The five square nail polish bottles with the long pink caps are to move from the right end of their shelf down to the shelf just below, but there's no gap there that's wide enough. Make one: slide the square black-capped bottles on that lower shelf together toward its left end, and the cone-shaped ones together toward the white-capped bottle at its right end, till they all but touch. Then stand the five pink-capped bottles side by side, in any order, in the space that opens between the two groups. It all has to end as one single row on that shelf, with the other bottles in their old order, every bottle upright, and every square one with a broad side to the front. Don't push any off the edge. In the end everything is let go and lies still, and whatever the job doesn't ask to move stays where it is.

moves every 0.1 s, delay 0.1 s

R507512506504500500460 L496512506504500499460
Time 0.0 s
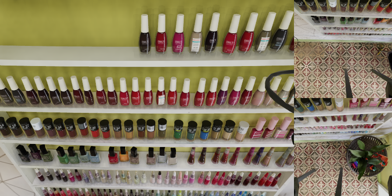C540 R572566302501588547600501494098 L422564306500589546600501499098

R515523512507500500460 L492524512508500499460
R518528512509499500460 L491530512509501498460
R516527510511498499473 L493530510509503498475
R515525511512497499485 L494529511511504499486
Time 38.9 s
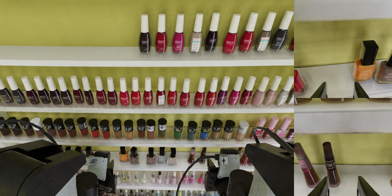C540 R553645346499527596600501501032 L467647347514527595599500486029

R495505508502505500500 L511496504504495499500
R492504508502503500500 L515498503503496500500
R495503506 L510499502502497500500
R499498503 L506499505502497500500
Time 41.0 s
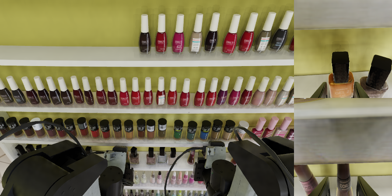C540 R549647354503527596600500497031 L477649353508525596600501491029

R503495509502499500494 L499495521
R502497505501499500483 L499495514500502499496
R502498505501499500485 L499496509501502499500
R503496503502498500493 L499496505501502499481
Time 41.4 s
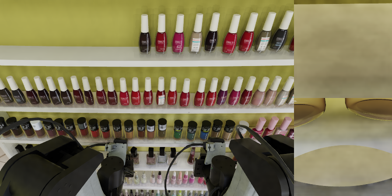C540 R550646358504526596600500496016 L477648360508526596600501492028

R503495502502497500494 L500496505501502499483
R513498497501497499494 L498495502502502500493
R521502492500496498495 L496494500503503500494
R528504489499497498504 L487495497503504500494
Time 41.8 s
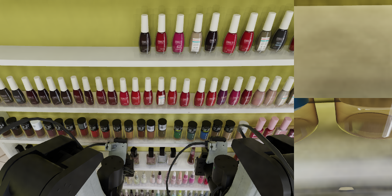C540 R552645358503523597600501497015 L477648361508525597600500491016

R529506489498496498490 L477498492502504502494
R527506491498496498490 L470503490501504503490
R526505491498496498504 L471502490501505502490
R524506494498496498500 L473503491500505502504
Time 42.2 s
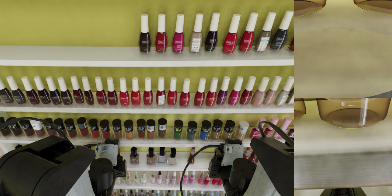C540 R562645356504523597600501496015 L470646359509521597600500491016

R522506496497496499500 L474505490499505502500
R521504500498497499500 L476506492498505502490
R520502502499498498500 L477506494497504502490
R508498504501498499514 L480505495498503502504
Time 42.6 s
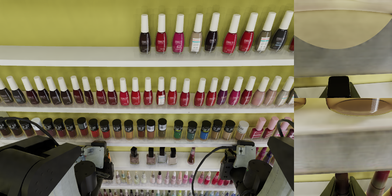C540 R570646355504524597600502496015 L461647358509522597600500490016

R497498503501498499511 L481504496498503501500
R495488492502498499506 L491502496499502501514
R500477481504499498500 L500501496499502501514
R500472475504499497500 L504500496500501501509
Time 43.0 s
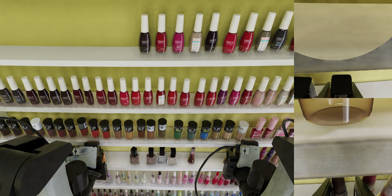C540 R572645355505523597600502495026 L456648358510523597599499489020

R495473480503500498500 L501488488501500500500
R489480483501500498500 L499476479502499500500
R488489485499501498500 L498466477503498500500
R479500491498499499510 L502463483505496498500
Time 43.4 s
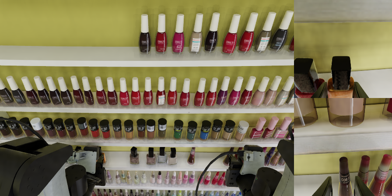C540 R571641347505523597600501495026 L456649354510526596599500489028

R473508497497498500510 L505471484504495498500
R476510498497498500505 L504483485502495498500
R477510499 L511496491501497499513
R478508500 L519504497501499500513
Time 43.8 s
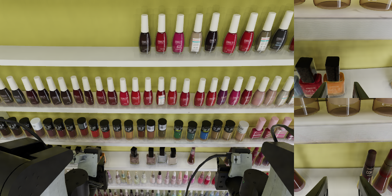C540 R561643345502526597600501498035 L459644348508526596600500492032

R480505501 L521508499500501500507
R477504502500502500500 L524508501501500500500
R475504503 L526504502502498500500
R469504504501503500500 L531501502503497500500
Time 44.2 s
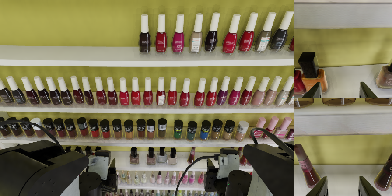C540 R552644345501527596600500499035 L467646347509525596600500490041

R470503504502503500500 L530501501503496500500
R483503502501503500500 L515501501502496500500
R490504505501504500500 L511501501502495500500
R493504509502504500500 L511501502502495500500
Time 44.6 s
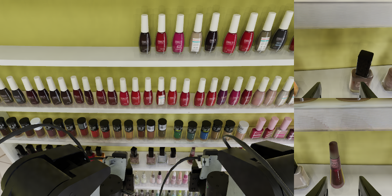C540 R542645346501525597600500499035 L478646347509522597600500491041

R489506510502502500500 L515502501502497500500
R491505507 L511501500
R496502504 L506503503
R499500503 L504503505
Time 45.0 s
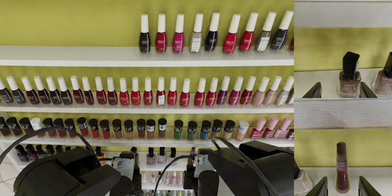C540 R540647349503524597600500497035 L484646348507520598600500493041

R499500502 L505504505
R499500502 L506504504499499500500
R499501501 L506505503
R498501501 L506503504
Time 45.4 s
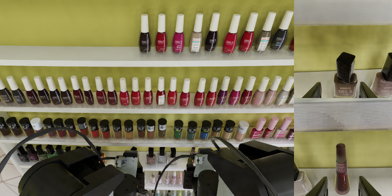C540 R540647349503524597600500497035 L486647349506521598600500494041

R499501501 L504503503
L502502502
hold
hold
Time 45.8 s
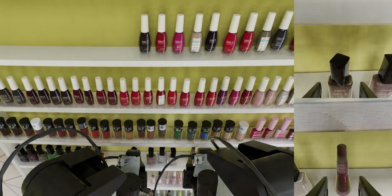C540 R540647349503523597600500497035 L487648350506521598600500494041

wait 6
R500501506 L499501507499500500500
R501502511 L497502513498501500500
R502502517498499500500 L497500517
R504502520 L498499517499501499500
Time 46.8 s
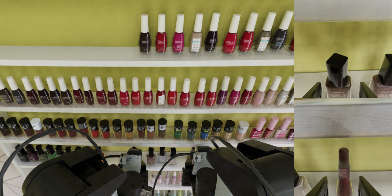C540 R539647351503524597600500497035 L488649352505522597600501494041

R503498521499499501494 L498498517499501499493
R505494522501500501494 L500498516499501499493
R505495514501500501491 L499497512500501499491
R505495508501500501494 L498496508500501498494
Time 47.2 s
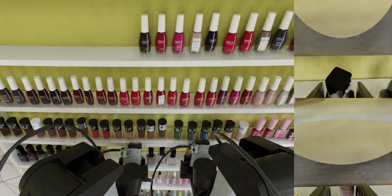C540 R539647358503525597600500497028 L488649357504524597600501495034

R505498504500500500482 L498498505500502499476
R505498504500499500484 L499497505500502499479
R505496502501498500493 L497496503501502499490
R506494500502498500494 L495495500502502500490
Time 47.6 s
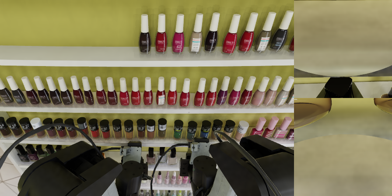C540 R539647359503524597600500497015 L487649358504524597600501495020

R517496496502497499494 L484495499503502500490
R529498492502497498494 L473497496503502502490
R538503489499497497490 L465502495501501503490
R538505489498497497490 L465503496500501503490
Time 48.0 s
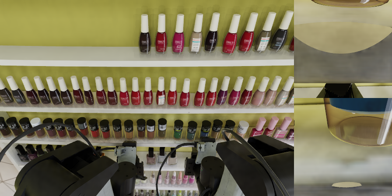C540 R542645359501521598600502498015 L484647358505520598600499495020

R535504490499496498504 L468503496500502503490
R534502491499496498500 L469502496499502502490
R530505492498497498490 L472504495498502502490
R526507492497497498490 L475504496498503502490
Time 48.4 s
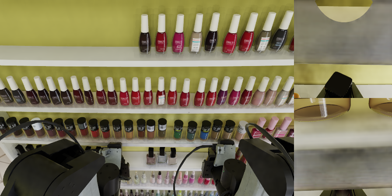C540 R557646357503522598600501496015 L471648357501520598600501499020

R523506494497497499504 L479501497499503501490
R525505495497498499500 L480503497499502501490
R513504495498499499514 L492501498499502501514
R499502496499499499510 L503499498500501500514
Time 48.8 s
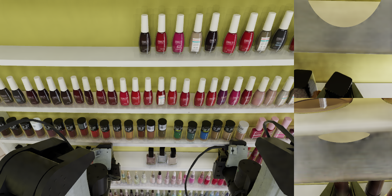C540 R565646356503523597600502497017 L465648357502521598600500498022

R493484485501499498505 L503483485502500499510
R493466474504499497500 L501466473504498498500
R500462468503499498500 L506466469503499498500
R508460471504498498500 L511467476504499497500
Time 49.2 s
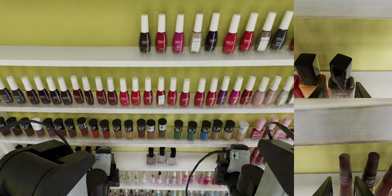C540 R564646351502525597600502497025 L465649352502524597600501498032

R514471476501498498514 L518488486502500498500
R517477482500498498513 L523506493499501500500
R512480489501498498507 L518507498
R511479490502497498500 L519506500
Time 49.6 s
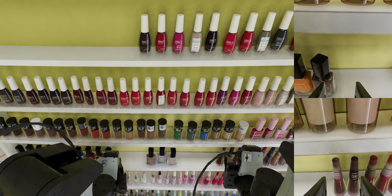C540 R567637344503524597600502497038 L473645347504522597600500496032

R513479488501497498500 L522502501501499501500
R516476492502499499500 L530498502
R514474497504500499500 L531499501503500500500
R512468499505500499500 L529499501
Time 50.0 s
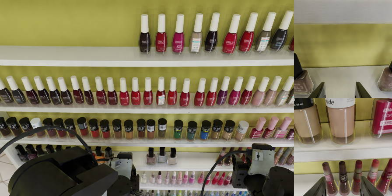C540 R571633342503524597600502496038 L481647347505523597600501494032

R513462499507499499500 L528501501
R515452500509499499500 L529499502502498500500
R515453500509499499500 L528498502503498499500
R509464499507498499500 L517499501
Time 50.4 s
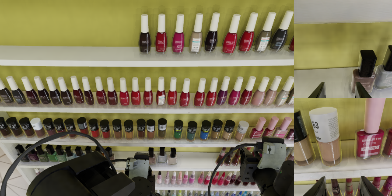C540 R576624342504520598600502495038 L495647347507520598600501493032

R508467500507498499500 L510502504
R508469501507498499500 L507504507499498500500
R510466501508499499500 L509505508
R508468501507499499500 L509502506
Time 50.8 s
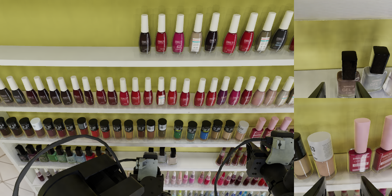C540 R578618342504517599600502496038 L499648348506520598600501494032

R508476503505499499500 L505501503
R509482505504499499500
R510485506504499499500
R510488506503499499500
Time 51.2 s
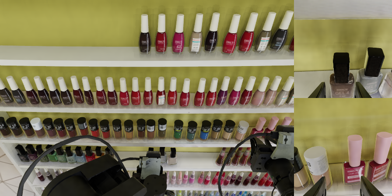C540 R580613344504513599600502496038 L502648349506520598600501494032

R509492505
R509496505
R508499504
R506500502
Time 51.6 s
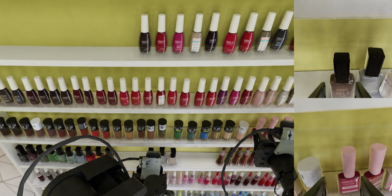C540 R582611346504511599600502496038 L501649349505520598600501494032

R504499500
R504498500
R504498500
R503498500
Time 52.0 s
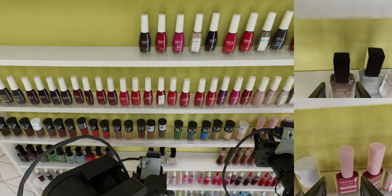C540 R583611346504511599600502496038 L501649349505520598600501494032

R502498500
R501499500
hold
hold
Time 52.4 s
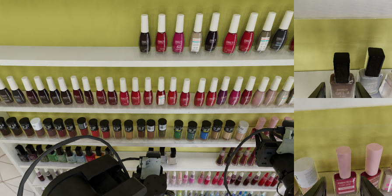C540 R584611346503511599600502497038 L501649349505520598600501494032

hold
R501501504498495499496 L499500508499500500500
R501503509495491499500 L498500515498501500500
R498500517494493498500 L499499517
R492497522495496497500 L499498518498501499500
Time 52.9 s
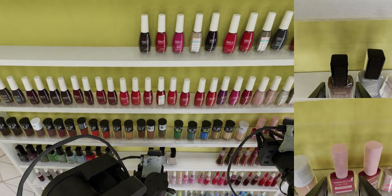C540 R585613347500515599600503499035 L502649351505521598600501495033

R491492523497498497500 L500498517
R491491522498499497500 L502497516499502498500
R493491515500500498492 L501495512500502498492
R495493509501500498492 L501497507500502498492
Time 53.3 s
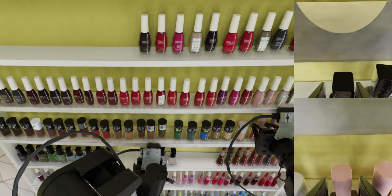C540 R584611355496521598600502504033 L501648356504523597600501496031

R495497504501500499479 L501498504500502499480
R495498503501500499482 L501498504500502499484
R494498502501500499491 L499498501501503500492
R493497501502499500493 L496497499502503500494
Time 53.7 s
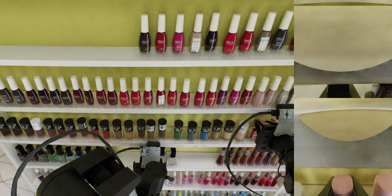C540 R584610356496521598600501504018 L502648357504522597600500496016

R497487490504500499493 L488497498503504501494
R500478479505501499493 L480500496502504503494
R501475471505501499490 L477503496501504504490
R497476472506504499490 L475502497501504504490
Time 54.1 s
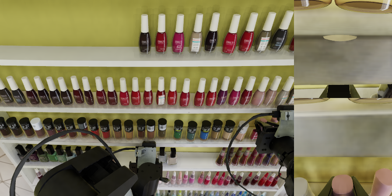C540 R584609354496520598600501504018 L499646357505518598600499495016

R491485473504506499490 L473502496501505503504
R490496473502508500490 L470502496501505503500
R492497472503510501490 L469502496501505503490
R490509479501510502490 L473502496500505503490
